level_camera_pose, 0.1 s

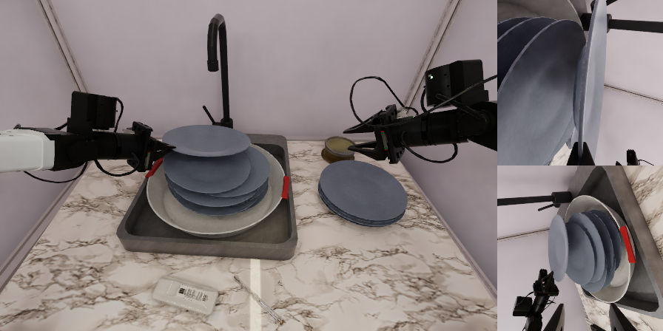R 230 298 451, -67 52 54, 38 86 -35, 37. L -191 367 505, 62 47 62, 26 -88 41, 3. Camera 563, 1 64 77, 100 -2 0
R558575363433552554538586465037 L452592376562547562526412541003

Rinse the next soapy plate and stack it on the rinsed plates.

R538564373426538555530593477038 L454572383582530550523405519000
